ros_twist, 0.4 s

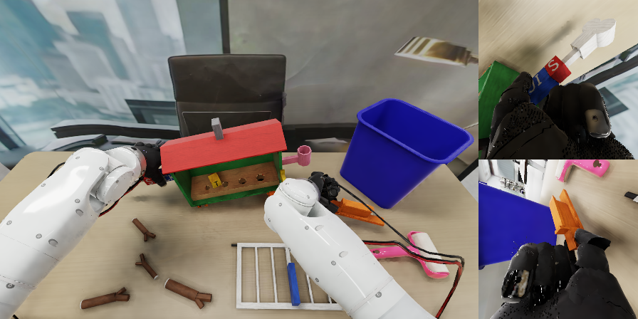R 509 -268 67, -24 -67 -71, -94 33 0, 15, tips -17 -139 201, -14 -158 194, -21 -125 110, -6 -125 109, 8 -117 98. L 587 230 102, 3 -16 -99, 99 13 1, 47, tips -27 115 209, -12 173 204, -19 123 108, -9 124 94, 8 116 92. Camera 166 -8 612, 69 1 -72, 1 -100 0

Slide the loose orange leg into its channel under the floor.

right_twist: {linear: {x: 0.000, y: 0.000, z: 0.000}, angular: {x: 0.00, y: 0.00, z: 0.00}}
right_gripper: {position: 0.000}
right_thumb: {thumb_x: 0.000, thumb_y: 0.000, thumb_z: 0.000}
right_index: {index_x: 0.000, index_y: 0.000, index_z: 0.000}
right_middle: {middle_x: 0.000, middle_y: 0.000, middle_z: 0.000}
right_ring: {ring_x: 0.000, ring_y: 0.000, ring_z: 0.000}
right_little: {little_x: 0.000, little_y: 0.000, little_z: 0.000}
left_twist: {linear: {x: 0.001, y: -0.001, z: -0.003}, angular: {x: 0.00, y: 0.00, z: 0.00}}
left_gripper: {position: 0.000}
left_thumb: {thumb_x: 0.030, thumb_y: 0.025, thumb_z: -0.007}
left_index: {index_x: 0.020, index_y: -0.033, index_z: -0.014}
left_middle: {middle_x: 0.000, middle_y: 0.000, middle_z: 0.000}
left_ring: {ring_x: 0.000, ring_y: 0.000, ring_z: 0.000}
left_little: {little_x: 0.000, little_y: 0.000, little_z: 0.000}
